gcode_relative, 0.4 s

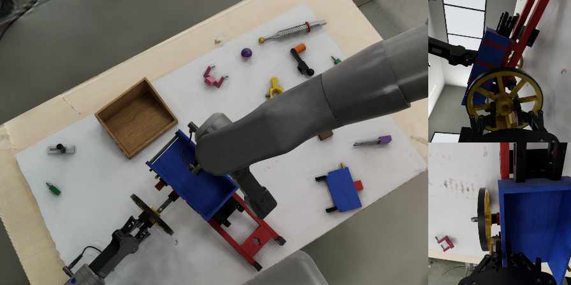R 427 -60 129, 25 0 -97, -27 96 -7, 5. L 389 106 69, 29 -96 0, -20 -6 -98, 26. Camera 189 64 1038, 27 -16 -95, -51 -86 0

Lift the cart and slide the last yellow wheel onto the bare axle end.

T1 G91 G1 X-0.4 Y-6.3 Z3.3 A3.7 B-0.5 C0.5 S0.0
T2 G91 G1 X0.0 Y0.0 Z0.0 A0.0 B0.0 C0.0 S12.7
